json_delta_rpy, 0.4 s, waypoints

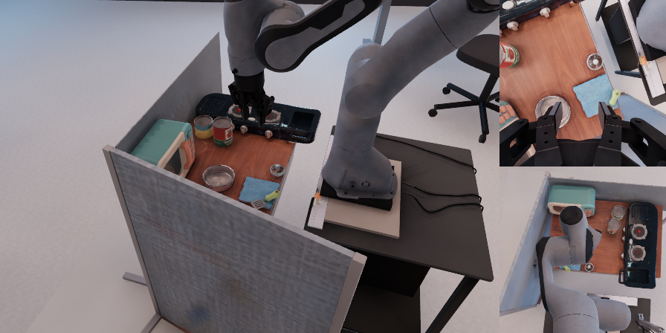R 272 74 236, -7 -9 -99, -93 37 3, 44. Camera 30 898 836, 22 -71 -67, -96 -30 1

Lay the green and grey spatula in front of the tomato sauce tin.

{"arm": {"position": {"x": -59.1, "y": 76.2, "z": -132.8}, "rotation": {"roll": -5.6, "pitch": 2.3, "yaw": -22.0}}}
